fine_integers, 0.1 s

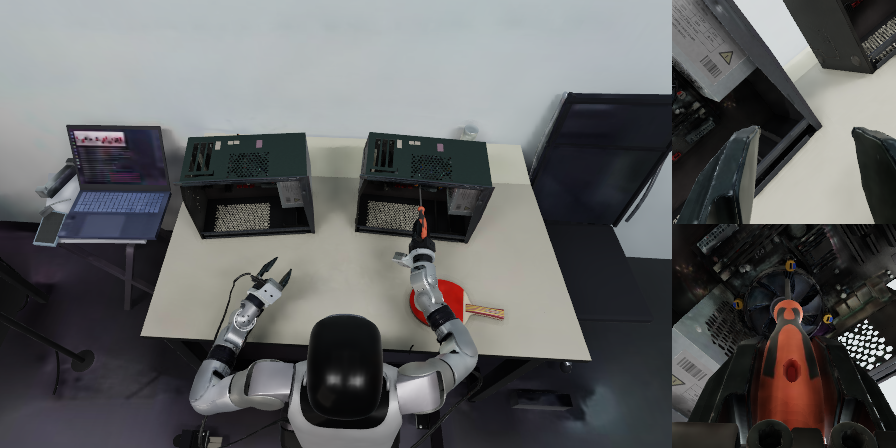R 455 -194 169, 100 -4 -1, 4 76 65, 22. L 327 176 123, 88 -47 0, -39 -73 -57, 44. Camera -165 13 1047, 57 2 -82, 6 -100 1
45518,-19391,16897,5863,14982,5174,2232,32693,17583,12350,-18509,11264,-21565,4441

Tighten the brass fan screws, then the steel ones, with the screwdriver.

45633,-18825,16669,5802,15089,5333,0,32686,17587,12330,-18505,11270,-21585,4538
